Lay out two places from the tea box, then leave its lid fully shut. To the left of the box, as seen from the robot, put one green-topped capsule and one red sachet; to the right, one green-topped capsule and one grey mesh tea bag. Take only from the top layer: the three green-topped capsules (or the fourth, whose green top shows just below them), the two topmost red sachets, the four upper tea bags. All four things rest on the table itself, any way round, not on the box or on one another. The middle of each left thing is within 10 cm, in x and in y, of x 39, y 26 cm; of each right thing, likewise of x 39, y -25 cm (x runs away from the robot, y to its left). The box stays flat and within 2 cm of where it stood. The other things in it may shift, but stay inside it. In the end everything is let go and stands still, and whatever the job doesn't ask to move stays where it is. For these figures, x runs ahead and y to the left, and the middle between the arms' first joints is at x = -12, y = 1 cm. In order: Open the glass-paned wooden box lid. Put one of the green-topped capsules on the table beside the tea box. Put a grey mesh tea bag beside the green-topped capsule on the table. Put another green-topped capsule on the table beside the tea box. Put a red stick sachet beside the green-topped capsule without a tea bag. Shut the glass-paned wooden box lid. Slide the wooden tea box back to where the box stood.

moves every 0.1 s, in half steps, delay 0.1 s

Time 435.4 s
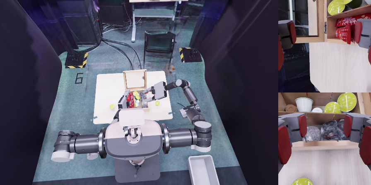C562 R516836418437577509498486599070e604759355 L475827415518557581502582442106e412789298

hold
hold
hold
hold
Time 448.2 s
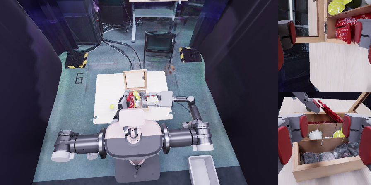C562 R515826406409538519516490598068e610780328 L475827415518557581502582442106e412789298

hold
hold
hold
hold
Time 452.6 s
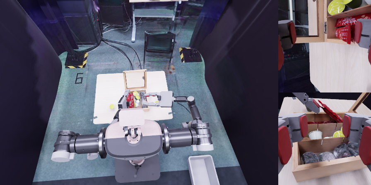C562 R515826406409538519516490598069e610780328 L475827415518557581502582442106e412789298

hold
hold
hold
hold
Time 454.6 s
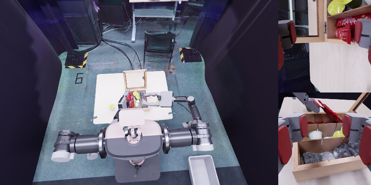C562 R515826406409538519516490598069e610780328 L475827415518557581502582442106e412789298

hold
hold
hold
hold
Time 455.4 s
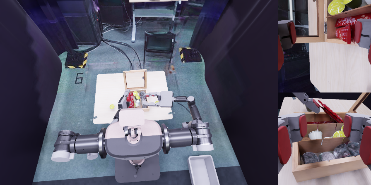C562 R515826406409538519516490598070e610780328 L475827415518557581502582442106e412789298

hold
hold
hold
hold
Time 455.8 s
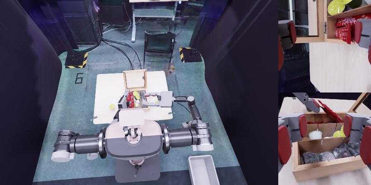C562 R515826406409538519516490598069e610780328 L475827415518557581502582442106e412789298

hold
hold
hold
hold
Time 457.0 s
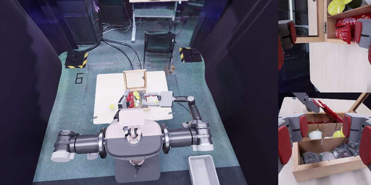C562 R515826406409538519516490598069e610780328 L475827415518557581502582442106e412789298

hold
hold
hold
hold
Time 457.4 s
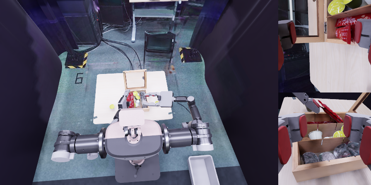C562 R515826406409538519516490598070e610780328 L475827415518557581502582442106e412789298

hold
hold
hold
hold
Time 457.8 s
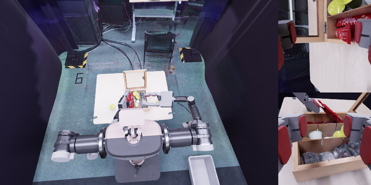C562 R515826406409538519516490598070e610780328 L475827415518557581502582442106e412789298

hold
hold
hold
hold
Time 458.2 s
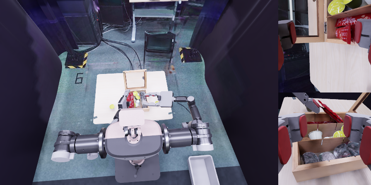C562 R515826406409538519516490598069e610780328 L475827415518557581502582442106e412789298

hold
hold
hold
hold
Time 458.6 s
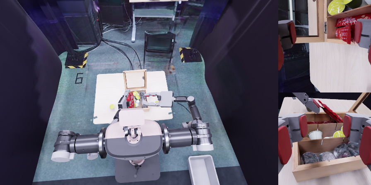C562 R515826406409538519516490598068e610780328 L475827415518557581502582442106e412789298

hold
hold
hold
hold
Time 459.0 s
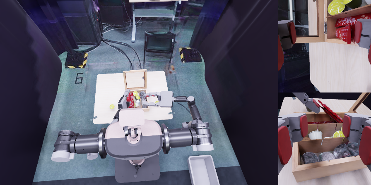C562 R515826406409538519516490598068e610780328 L475827415518557581502582442106e412789298

hold
hold
hold
hold
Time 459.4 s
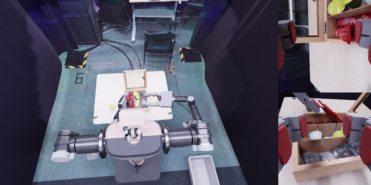C562 R515826406409538519516490598070e610780328 L475827415518557581502582442106e412789298

hold
hold
hold
hold
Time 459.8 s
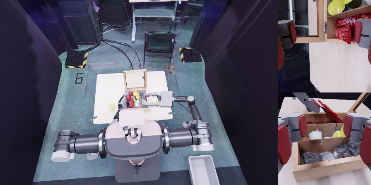C562 R515826406409538519516490598070e610780328 L475827415518557581502582442106e412789298

hold
hold
hold
hold
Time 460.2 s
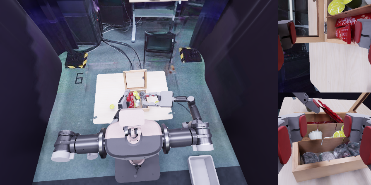C562 R515826406409538519516490598070e610780328 L475827415518557581502582442106e412789298

hold
hold
hold
hold
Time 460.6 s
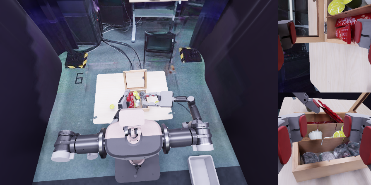C562 R515826406409538519516490598069e610780328 L475827415518557581502582442106e412789298

hold
hold
hold
hold
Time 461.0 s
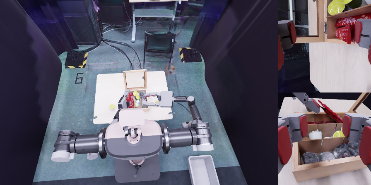C562 R515826406409538519516490598069e610780328 L475827415518557581502582442106e412789298

hold
hold
hold
hold
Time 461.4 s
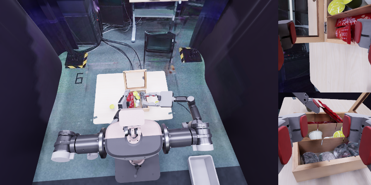C562 R515826406409538519516490598069e610780328 L475827415518557581502582442106e412789298

hold
hold
hold
hold
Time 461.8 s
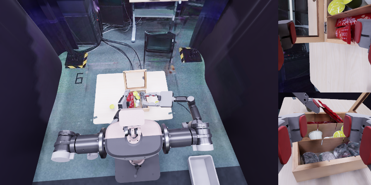C562 R515826406409538519516490598070e610780328 L475827415518557581502582442106e412789298

hold
hold
hold
hold
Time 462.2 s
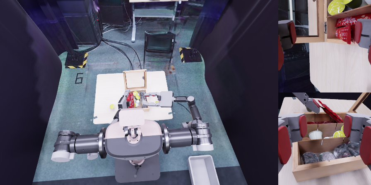C562 R515826406409538519516490598069e610780328 L475827415518557581502582442106e412789298

hold
hold
hold
hold
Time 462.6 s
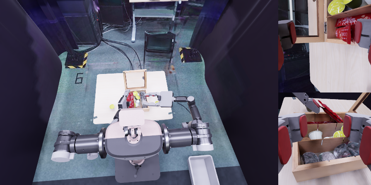C562 R515826406409538519516490598067e610780328 L475827415518557581502582442106e412789298

hold
hold
hold
hold
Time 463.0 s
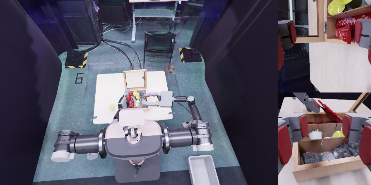C562 R515826406409538519516490598068e610780328 L475827415518557581502582442106e412789298

hold
hold
hold
hold
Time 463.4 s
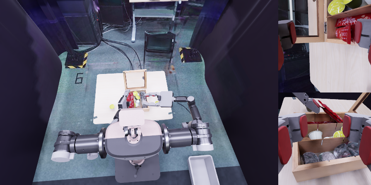C562 R515826406409538519516490598069e610780328 L475827415518557581502582442106e412789298

hold
hold
hold
hold
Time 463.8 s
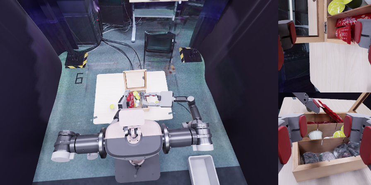C562 R515826406409538519516490598070e610780328 L475827415518557581502582442106e412789298

hold
hold
hold
hold
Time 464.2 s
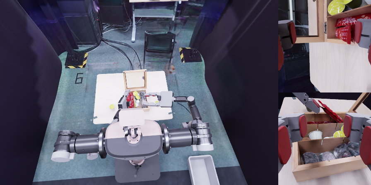C562 R515826406409538519516490598069e610780328 L475827415518557581502582442106e412789298

hold
hold
hold
hold
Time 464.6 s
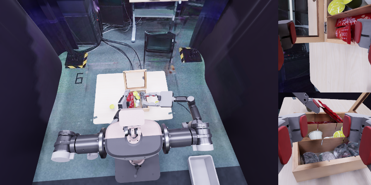C562 R515826406409538519516490598068e610780328 L475827415518557581502582442106e412789298

hold
hold
hold
hold
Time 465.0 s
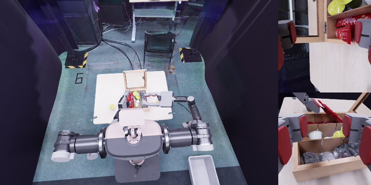C562 R515826406409538519516490598069e610780328 L475827415518557581502582442106e412789298

hold
hold
hold
hold
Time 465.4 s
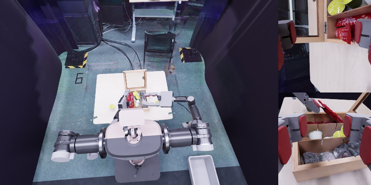C562 R515826406409538519516490598071e610780328 L475827415518557581502582442106e412789298

hold
hold
hold
hold
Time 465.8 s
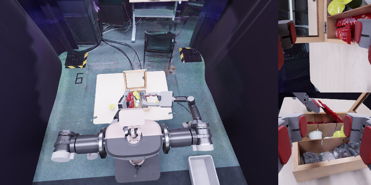C562 R515826406409538519516490598070e610780328 L475827415518557581502582442106e412789298

hold
hold
hold
hold
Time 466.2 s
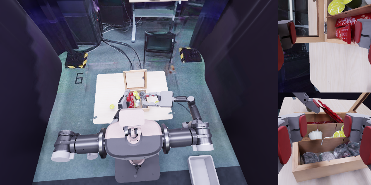C562 R515826406409538519516490598069e610780328 L475827415518557581502582442106e412789298

hold
hold
hold
hold
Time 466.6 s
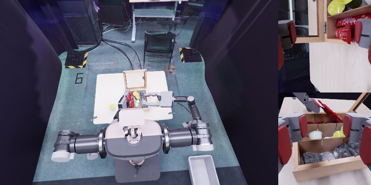C562 R515826406409538519516490598068e610780328 L475827415518557581502582442106e412789298

hold
hold
hold
hold
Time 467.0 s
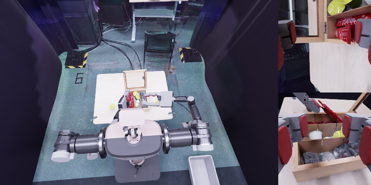C562 R515826406409538519516490598070e610780328 L475827415518557581502582442106e412789298

hold
hold
hold
hold
